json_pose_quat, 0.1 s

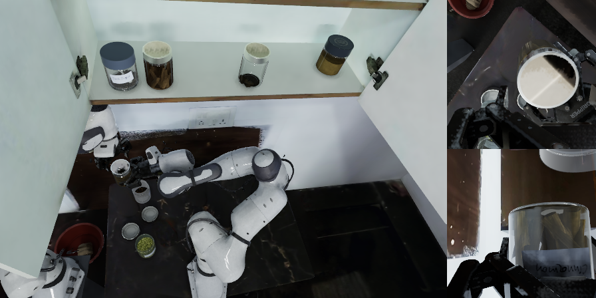R 369 78 175, 1 89 -46, -100 1 0, 80. L 367 74 287, 0 0 -100, 71 -71 0, 88. Camera -251 -199 1277, 57 -15 -81, -8 -99 12
{"right": {"position": [0.369, 0.078, 0.175], "rotation": [0.368, -0.603, 0.607, 0.364], "gripper": 0.080}, "left": {"position": [0.367, 0.074, 0.287], "rotation": [0.000, 0.924, 0.382, 0.000], "gripper": 0.088}}

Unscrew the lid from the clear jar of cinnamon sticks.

{"right": {"position": [0.369, 0.078, 0.174], "rotation": [0.368, -0.603, 0.608, 0.363], "gripper": 0.060}, "left": {"position": [0.367, 0.073, 0.279], "rotation": [0.002, 0.924, 0.382, -0.001]}}
